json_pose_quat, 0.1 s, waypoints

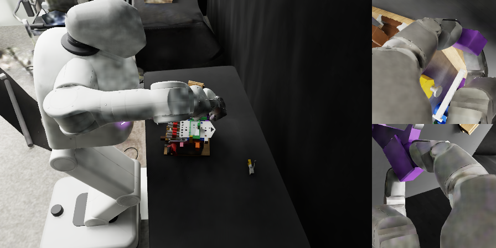R 478 91 163, -19 51 -84, -95 13 29, 15, tips -42 -83 194, -41 -106 195, -24 -78 97, -5 -82 91, 16 -87 80. L 217 189 32, 21 -50 -84, 93 37 2, 10, tips -41 85 192, -41 103 192, -25 77 99, -5 79 94, 14 83 85. Camera 259 -829 1058, 8 68 -73, 99 -12 0
{"right": {"position": [0.478, 0.091, 0.163], "rotation": [0.088, -0.604, 0.745, 0.267], "gripper": 0.015, "thumb": [-0.042, -0.083, 0.194], "index": [-0.041, -0.106, 0.195], "middle": [-0.024, -0.078, 0.097], "ring": [-0.005, -0.082, 0.091], "little": [0.016, -0.087, 0.080]}, "left": {"position": [0.217, 0.189, 0.032], "rotation": [0.238, 0.540, 0.793, -0.151], "gripper": 0.010, "thumb": [-0.041, 0.085, 0.192], "index": [-0.041, 0.103, 0.192], "middle": [-0.025, 0.077, 0.099], "ring": [-0.005, 0.079, 0.094], "little": [0.014, 0.083, 0.085]}}

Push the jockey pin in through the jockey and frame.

{"right": {"position": [0.479, 0.091, 0.163], "rotation": [0.088, -0.605, 0.745, 0.267], "gripper": 0.000}, "left": {"position": [0.218, 0.196, 0.055], "rotation": [0.242, 0.538, 0.793, -0.149], "gripper": 0.000}}
